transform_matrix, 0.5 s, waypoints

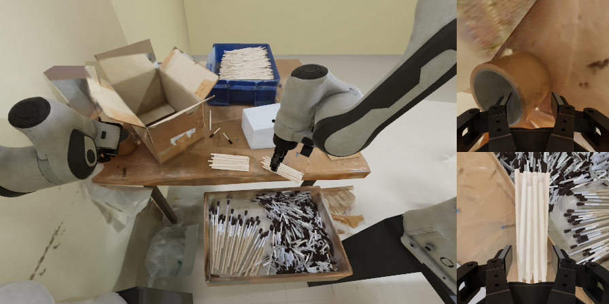R 317 -104 43, 0 0 -100, -71 70 0, 46. L 508 455 61, 50 2 -87, -84 27 -47, 46. Camera -5 150 561, 61 -15 -78, -23 -97 0
right matrix: -0.704 -0.710 -0.003 0.317 -0.710 0.704 -0.003 -0.104 0.004 0.000 -1.000 0.043; gripper: 0.046
left matrix: -0.227 -0.838 0.497 0.508 -0.962 0.273 0.021 0.455 -0.153 -0.474 -0.867 0.061; gripper: 0.046

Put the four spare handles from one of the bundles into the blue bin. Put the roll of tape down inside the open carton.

right matrix: -0.705 -0.709 -0.004 0.317 -0.709 0.705 -0.003 -0.104 0.005 0.001 -1.000 0.043; gripper: 0.022
left matrix: -0.226 -0.839 0.495 0.508 -0.962 0.273 0.024 0.455 -0.155 -0.471 -0.869 0.061; gripper: 0.000
